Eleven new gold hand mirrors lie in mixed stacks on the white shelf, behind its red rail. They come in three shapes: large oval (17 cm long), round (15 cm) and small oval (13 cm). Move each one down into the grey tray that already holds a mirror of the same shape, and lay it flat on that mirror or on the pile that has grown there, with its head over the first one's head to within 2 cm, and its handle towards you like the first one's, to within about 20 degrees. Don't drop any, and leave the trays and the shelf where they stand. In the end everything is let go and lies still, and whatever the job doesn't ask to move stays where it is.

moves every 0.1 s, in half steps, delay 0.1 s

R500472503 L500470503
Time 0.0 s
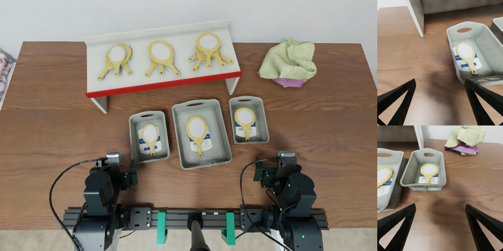C570 R569676284505558581600495497092 L441680278493564576600505506092

R499444508497500500500 L501440507497500500500
R489398524496500501500 L506388523496502498500
R477356541500500503500 L511346543
R456354563500502503500 L523342571502502496500
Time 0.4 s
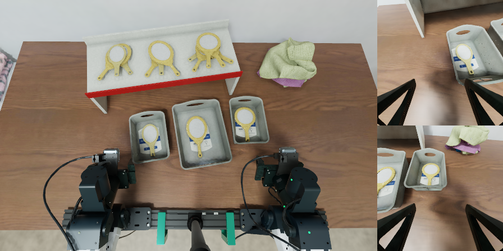C570 R566666286502564577600495502092 L441668280494569572600505504092

R447368578500506503500 L532352589502500496500
R435390589498512504500 L540372609499496496500
R432400594499516506500 L541382620502494496500
R424402598501516507500 L543388626503494495500
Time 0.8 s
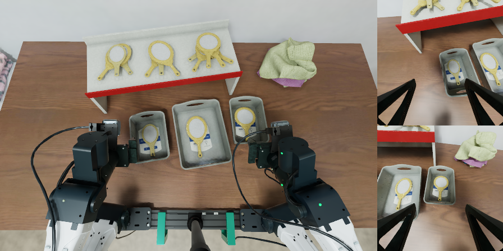C570 R554651298499570571600494506092 L448649295497574568600504500092

R421400600502516506500 L545388628503494495500
R418404600501514507500 L547392621505496493500
R417402598501512507500 L545398612503496495500
R419408592501510507500 L538412590503496495500
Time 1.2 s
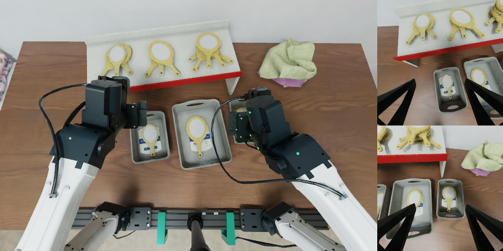C570 R539640315502575566600494504092 L456635316498576564600502501092

R420414586503508508500 L532424576506496495500
R435426572505508506500 L520446545508496497500
R446436561505506506500 L511462524509498498500
R469454538507506505500 L505474509506498498500
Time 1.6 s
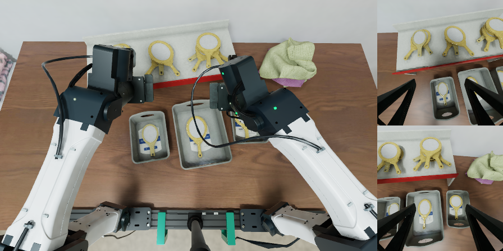C570 R527631327502577563600496503092 L459629325498577564600501501092

R482466519507506505500 L505476506506498498500
R492476506505504503500 L503476508506498498500
R495476507507504502500 L503476508507498499500
R495478507507504502500 L505482506
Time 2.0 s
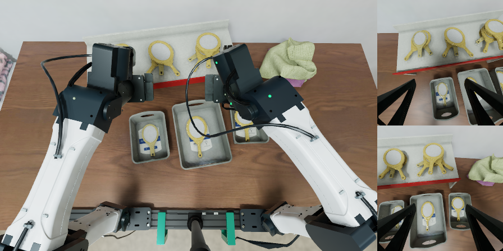C570 R526629329501577564600497502092 L460627325499576565600500502092

R495478507507504502500 L502490503
R497484505507504502500 L500494503
R498492504 L500496503
R500496503
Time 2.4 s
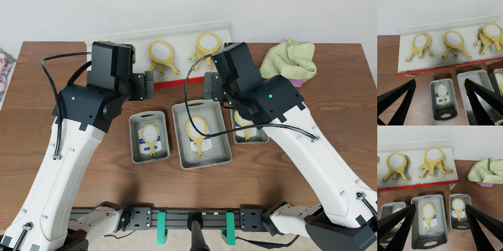C570 R525627329502576565600497500092 L460626326498575566600500502092

R500496503
R497496502
R497498502
hold
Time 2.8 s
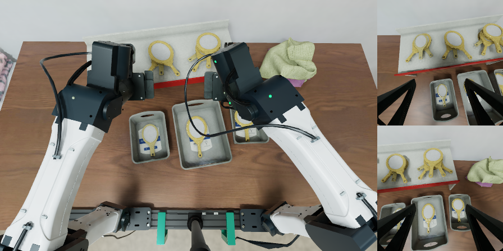C570 R525627329502575566600498500092 L460626326498575566600501503092

hold
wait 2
R470508521500490500491 L478510527494498499488
R443514540500480500491 L455518556492496499488
R409524562497462500478 L430536586483494498475
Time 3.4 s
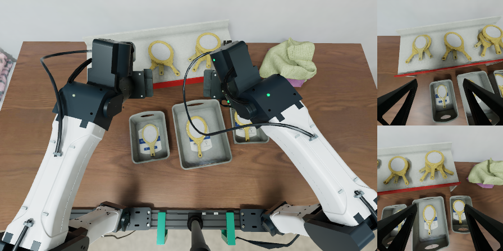C570 R523626332501574567600499501086 L459626328497575566600501504083

R388532571495448497482 L416544600478494497480
R373532575496440498476 L417544601482498496474
R369532573496436498483 L422542598489500496482
R374534566499436498479 L446548568491502495489
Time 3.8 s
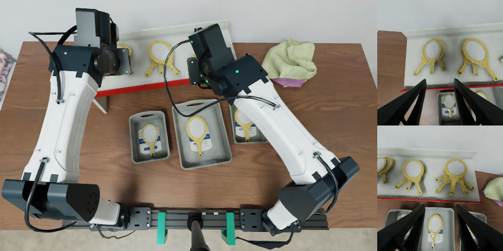C570 R503632348485574565597498524050 L443634348492581558599501513044

R382538560501438502487 L465556543491502495500
R405544542501448502492 L486556521489504496500
R425548528501456502500 L491550512489504496500
R455546510497470500500 L494532505492504496500
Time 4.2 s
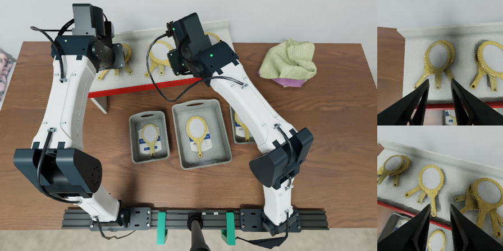C570 R488640358470573561589498546035 L439642354492585553599501513042

R471544502496480498500 L494518502495504497500
R483528495496486498500 L493508501
R489518493496490498500 L492504499
R491518492494490499500 L492506499
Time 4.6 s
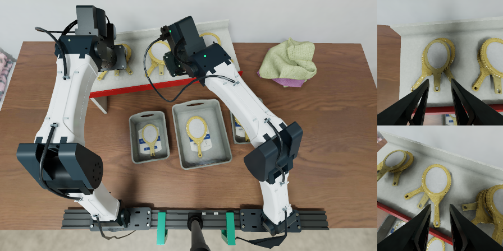C570 R486643360467573560586497551035 L440643354493585552599501512042

R491516492494492499500 L493508498
R491516492494492499500 L494508499
R492516493494492499500 L499506498
R495512494497494500500 L500504497
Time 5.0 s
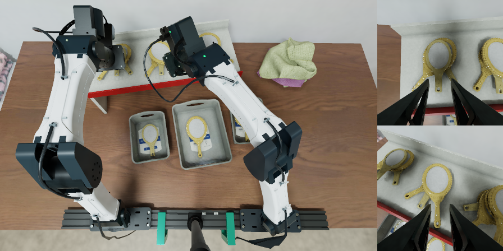C570 R485644359466574558585498552035 L438644354494585552599500512042

R496506495
R499502496
hold
hold
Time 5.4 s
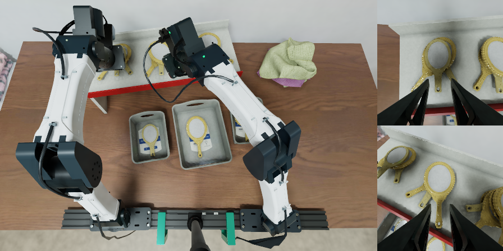C570 R485645359465574557584498554035 L439644354495586551599500511042

R502502499
R502502496
hold
hold
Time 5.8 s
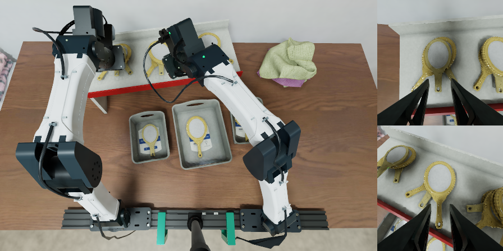C570 R485646359465575556584498554035 L439644354495586551599500511042

R502492499
R503490500
R503490500
R503490500
R503490500
R503492500
R503492500
R503492500
R503490500
R502492499
R500492500
R500496500
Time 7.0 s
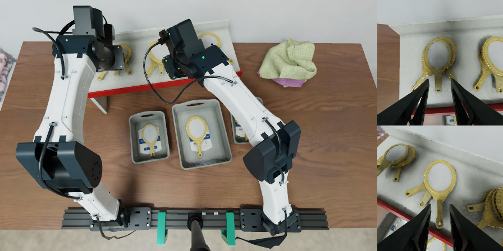C570 R485645358465575557584498554035 L439644354495586551599500511042

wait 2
R498516501496498498500 L496522501496500501500
R496534501492498496500 L491542502488500501500
R494544502491498495500 L492556503486500501500
R494552505491500495500 L494566505483500501500
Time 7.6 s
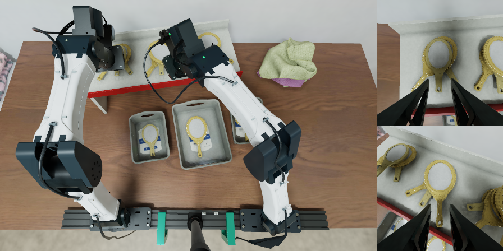C570 R485646358465575556584498554035 L438646354494586550599500512042

R492552506491500495500 L498552504487500500500
R492556506491500495500 L498538501490500500500
R492556506491498495500 L498524501494500499500
R492554506491498495500 L498522501
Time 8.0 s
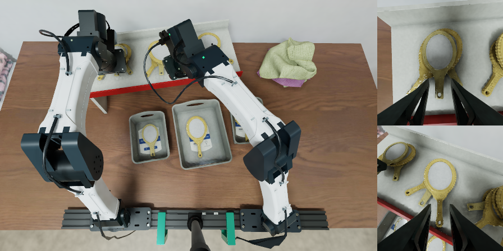C570 R485646358466575556584498554035 L438651355494589546599500512042

R492552506491498495494 L498522501
R492552506491500495494 L500522500
R492548506492500496494 L500522500496500501494
R492546506492498496500 L500520500496500501494
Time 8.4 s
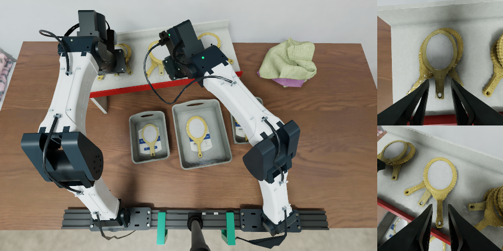C570 R485648358466576555584498554028 L438652355494589545599500512039

R494536505495498497500 L500514500
R495518504 L501506502
R497498502500500500474 L501500502500500500463
R498490501501500502474 L500498503500500500463
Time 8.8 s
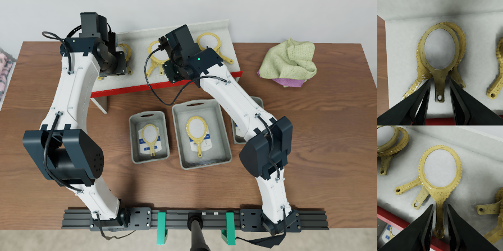C570 R484654359468579552584498554014 L438654354494590543599500512026

R497460502509500505487 L500466503511500501474
R497432502515500509487 L501434504520500502474
R505392481517502512487 L507396487527500502474
R516354459518504514490 L514358469531500501490
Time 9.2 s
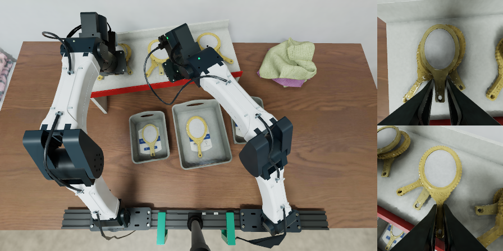C570 R484653359467578553584498554014 L438653355494589545599500512026

R535346409509512508490 L533352426516500500490
R554360371500518503490 L547372389494498499490
R566400348494526499490 L563398379492496499490
R572440346490534497490 L568412383500494497490
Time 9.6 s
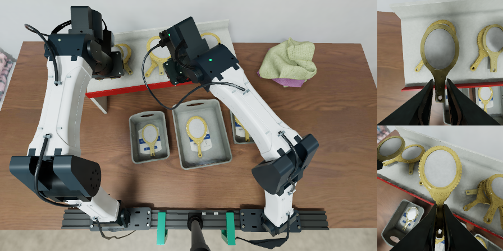C570 R489632340467578553585500552014 L443638339494592539599501511026

R579478348488538494490 L565426372502492496490
R581496354489540496490 L562444359498490497490
R579536371492542496490 L559486365493490498490
R576570389492542496490 L555520373493488498490
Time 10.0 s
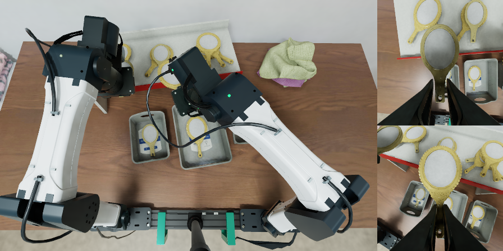C570 R498632314477584549591500541014 L455632317495594534599501511026

R565614418491542495490 L541564391490488497490
R557638440489544493490 L531588410490486497490
R551648455489542493490 L523606429490486497490
R549644462492540493490 L523614436489488496490
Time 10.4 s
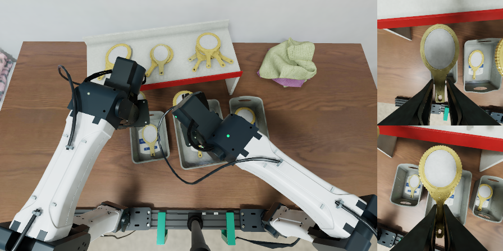C570 R504655301489589544596499526014 L461648301495597524599502514026

R542618472496534495490 L519610447492490496490
R538598480499528496490 L517602454493490495490
R529576492502520496490 L514582466496492495490
R528570493501514494490 L513564477498494494490
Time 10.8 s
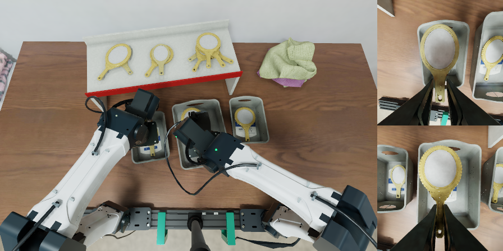C570 R507670298493590543599500516014 L463667295493598518599504517026

R526548495501510492490 L511546489501496494490
R526528495501508492490 L509538493
R523514497502508493490 L509522493
R522512498503506495490 L509508493
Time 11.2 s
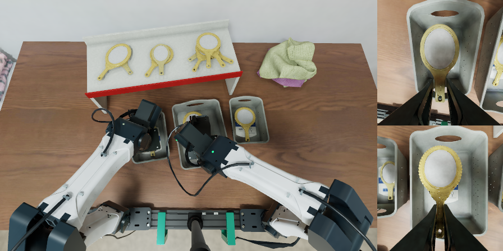C570 R507676297494591542599500513014 L463677293494598517598503519026

R522512498503506495490 L510498497
R522512498503506495490 L512496499
R519508498503506495490 L512496499
R511500501503504498490 L512496499
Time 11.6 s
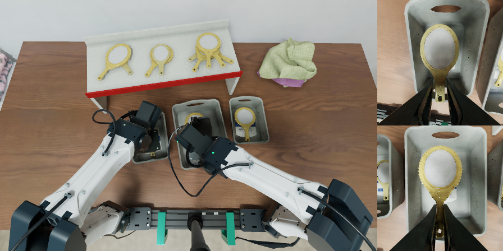C570 R510678297497591542599498512014 L464677292494598516598503519026

R506496501 L509496498
R503496500 L504496499
R500496500 L503496500
R500494500
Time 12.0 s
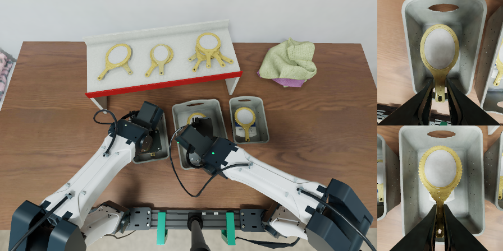C570 R511678297499590543599497511014 L464677292495598516598502519026

R498494501
R497494500
hold
hold
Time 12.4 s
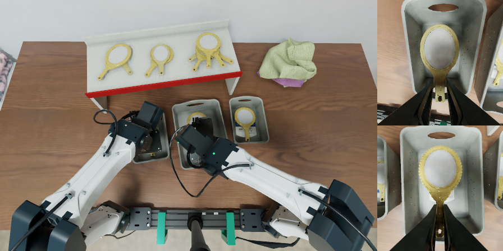C570 R510677297498590543599497511014 L464677292495598517598502519026

hold
hold
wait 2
R497520502500500500504 L502522503501500502504
R495538504 L505542503503500500500
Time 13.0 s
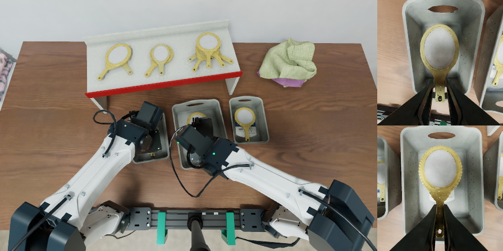C570 R510677298497590544599498511014 L465677293496598519598501519026

R497556500496502495507 L503554500501500502507
R503568495493502491500 L499560496
R506568495493502491508 L495556494495498504508
R509558495493502491500 L494550492495498507500
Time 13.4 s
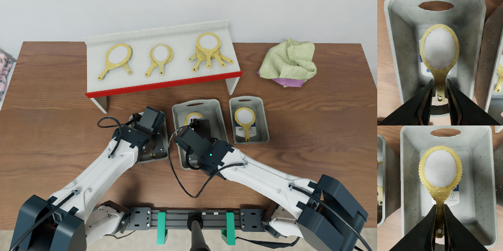C570 R508682298496589545599500510015 L466684294498597522598498518027

R509554495494502492500 L494542492495498507500
R509554495495502494500 L493538495495498507500
R511556494494502492500 L489536496495498507500
R512556496494500492500 L489536496495498507500
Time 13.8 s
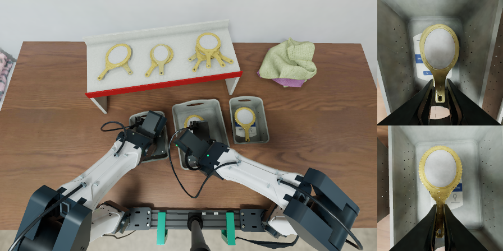C570 R508688298496590544600499510015 L467689294498597522598498518027

R510544497495500494500 L489528496495498507500
R514536492494500492500 L487524493492498506500
R515532490493500491500 L488520491492498506500
R515532490493500491500 L488520491492498506500
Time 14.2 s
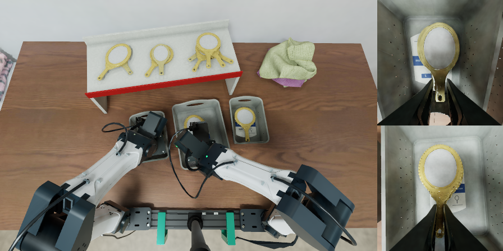C570 R507690299496589545600500509015 L467691295498597523598497518027

R515532490493500491500 L488520491492498506500
R515532490493500491500 L488520491492498506500
R513526490494500492523 L488514491495500507523
R509516493493500495523 L489508493497500505523
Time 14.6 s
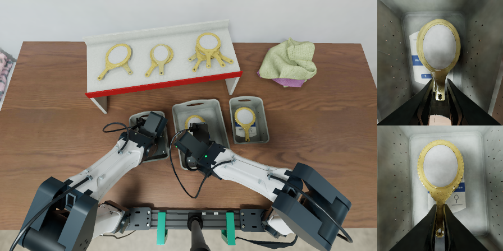C570 R509694298499590543600497509025 L467693293497598520598500518037

R500482503497500500512 L495478507500500503512
R490452510 L501452517
R477404529505500506500 L507404541507508499500
R458358551513502513500 L513364568518514496500
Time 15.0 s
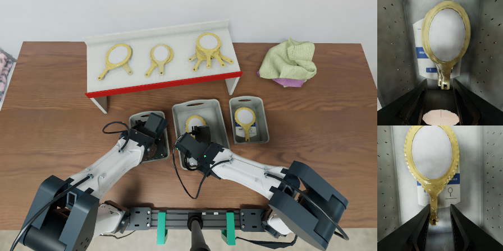C570 R513694295505592538599490510037 L465691291493599514598504518049

R458330576520504520500 L501340588525524493500
R471322592523506520500 L487336594526532495500
R492332606525506516500 L467342594526540495494
R503340610526504513500 L459348593523546494494
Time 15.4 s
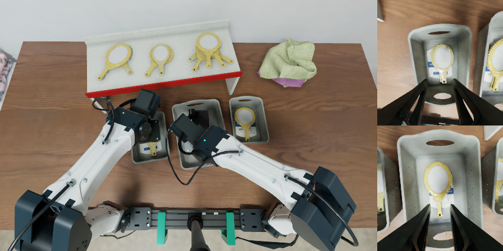C570 R509674305503591541600494506037 L463671302494598521599503511048

R512348615523504510500 L452356591522550495494
R516354617521502507500 L452366594518552496500
R517370622519502505500 L446384599518554496500
R517384622518500504500 L439396607518554496500
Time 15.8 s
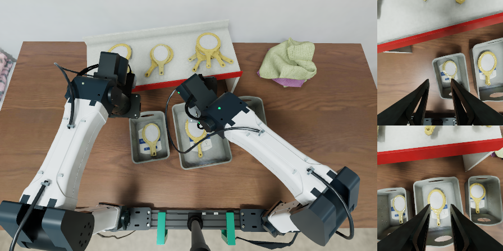C570 R512649325502586551600498500037 L450647319500596529600502492041

R513398630521500507495 L432424614524556499495
R511408637522500508495 L429444623533558500495
R512432635523500510500 L429472617531554501495
R510452632523498510500 L432486614531552501500
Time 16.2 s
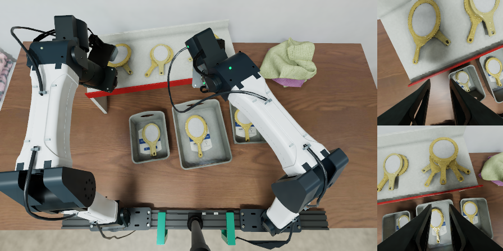C570 R514638345502581558600500496033 L436641335505593536597504475037

R505480606516496508500 L452504591521544501500
R500498584510496503500 L469512573514536499500
R495510552500494500500 L490514549506526495500
R494512531496494498500 L500512533502518493500
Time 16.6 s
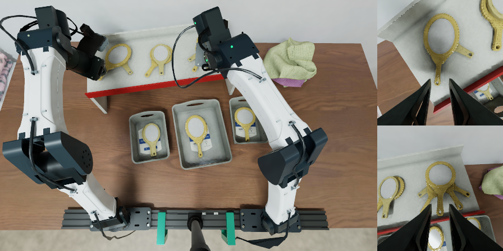C570 R516639361502578562600502495033 L425647348511591539591507459035

R497498515 L506498518502512493500
R497482512 L506484513505508493500
R499472511507498505500 L506474511509506495500
R499470511507498505500 L506472511509506495500
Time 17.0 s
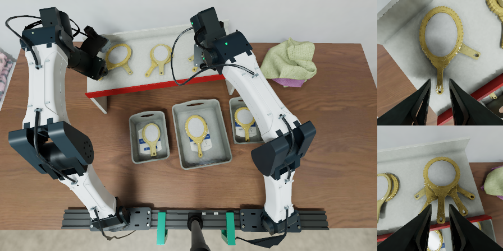C570 R516643363503581559600499496033 L425651350514593535589504455035

R500474510507498505500 L506474511509506495500
R500474510507498505500 L506474511509506495500
R501480507505498503500 L503482508506504495500
R499482506 L502490503
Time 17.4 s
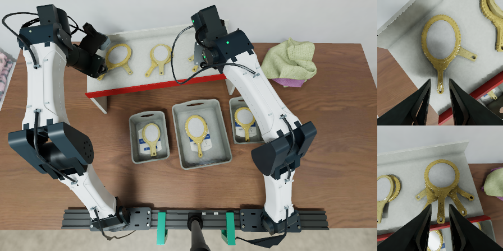C570 R516642364502580560600500496033 L426648351515591538588505453035

R498488504 L501496502
R498492501
R498494501
R500496500
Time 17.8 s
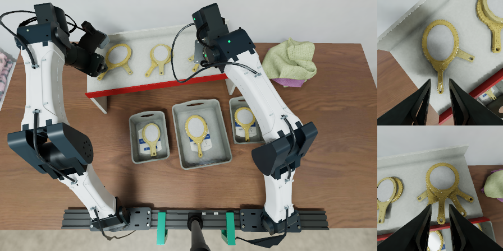C570 R515641364501579561600501497033 L426648352517591538588504453035

R500496500
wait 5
R502516503496502495500 L501518504498500497500
R505536506494502492500 L503534508495500491500
R505552506491502489500 L505544509493500488500
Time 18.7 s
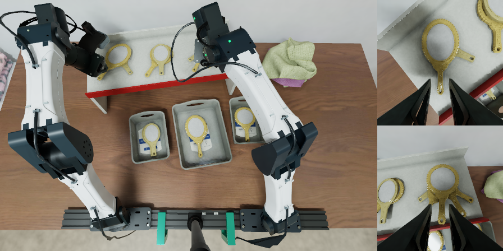C570 R515640365501579562600502497033 L426648352517591538588503453035

R506570508489504486500 L505546509492500486500
R507564505489504486500 L505534506494500489500
R507554502490502487500 L504520505498500494500
R504538499493502491500 L505506503
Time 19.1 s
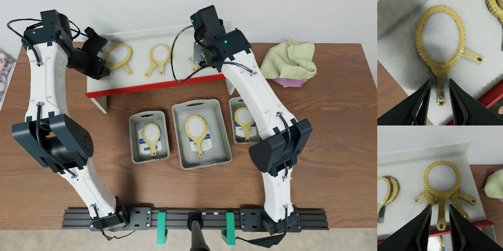C570 R515645366504580559600498496033 L426655353522592533588496453035

R504530499494502492500 L504502502
R504528499494502492500 L504502502500500497493
R503528498495502494500 L504502502500500497493
R504526499495502494494 L504502502502500499494
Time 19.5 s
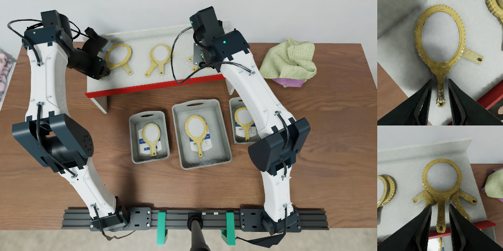C570 R515646366504581559600498496033 L426655353523592533588495453029

R503526498495502494494
R503524498495502494500 L503504500
R503522498496502495500 L502504496
R503514498496500498473 L502504496499500498474
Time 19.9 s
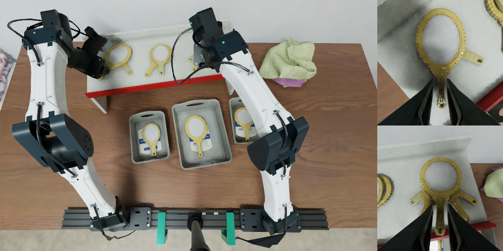C570 R516648366506581558600496495028 L426655353523591534588496452026

R502510496496500498473 L502504496499500498474
R499476496505500503484 L502470499508500501486
R499442498513500507485 L500438497517500505486
R512404480516500510485 L514400486522498505486
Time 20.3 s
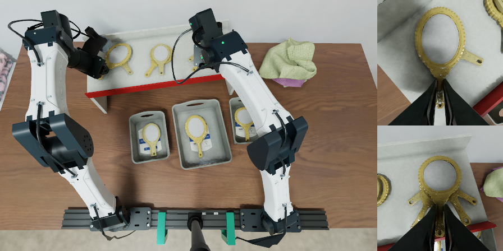C570 R516648366507581558600495495016 L426655354524591535588495452015

R527364463520498512490 L529364475527496509490
R556360420505498509490 L565368446518490506490
R582370387489498506490 L596396419502484503490
R596404373481498508490 L620440403496480501490
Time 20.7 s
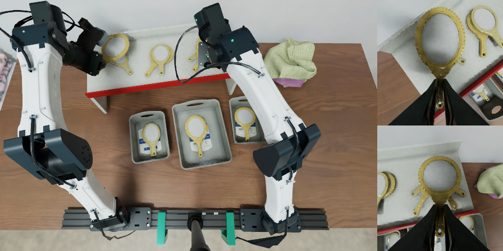C570 R524636355508584554600494495016 L434639347521588542589500455015

R596434376480496510490 L620466403496474501490
R591464370477492510490 L610474403500468503490
R587478365477492510490 L605470404501464504490
R579508371479490512490 L602470404504462505490
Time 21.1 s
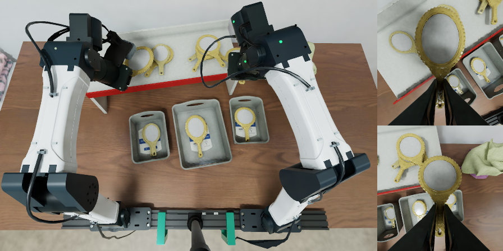C570 R540632337508591541600493494016 L454638332519590538592498461015

R574536378479490512490 L599470406507460505490
R556578400477490510490 L595478410507458505490
R539604421476490511490 L593482414507456505490
R519622447475490510490 L586506419505454503490
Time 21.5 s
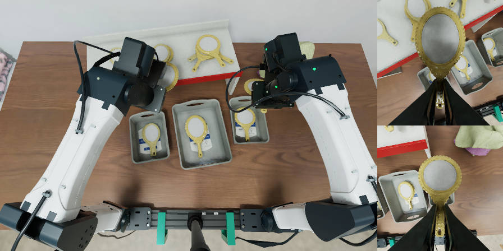C570 R556646317507597523600493496016 L479637313513591539596498472015

R509626463477490510490 L583526424505454503490
R497604480485492510490 L573558440508452504490
R493588485487494510490 L566576458510452503490
R492568493493496508490 L555598469508452504490
